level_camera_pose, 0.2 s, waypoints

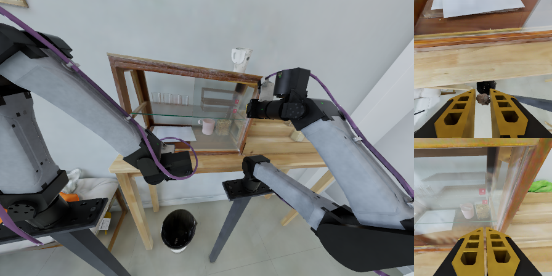R 202 125 484, -15 29 95, 99 0 15, 0. L -117 382 349, -6 68 73, 100 0 9, 18. Camera 409, 7 52 85, 99 -13 0
R551531371485529595599500515000 L471595337494568573600500509018

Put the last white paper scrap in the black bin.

R551531371485529594599500516000 L470595337493568573600500509018
